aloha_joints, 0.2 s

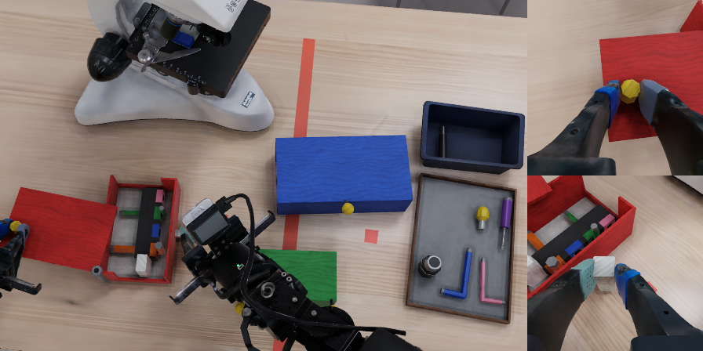R joints 16 3 -64 61 20 -10 -9, 265 130 58, 56 61 -55, 73 -68 -1, 17. L joints 20 -55 15 57 -43 -26 -23, 239 362 69, 81 -19 -56, -23 -97 1, 15. Camera 37 13 890, 35 3 -94, 9 -100 0
[0.341, -0.960, 0.265, 1.001, -0.750, -0.454, -0.400, 0.16, 0.276, 0.045, -1.121, 1.061, 0.346, -0.182, -0.150, 0.18]

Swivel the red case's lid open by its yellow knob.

[0.374, -0.980, 0.263, 0.998, -0.752, -0.476, -0.418, 0.00, 0.276, 0.040, -1.121, 1.059, 0.341, -0.198, -0.154, 0.04]
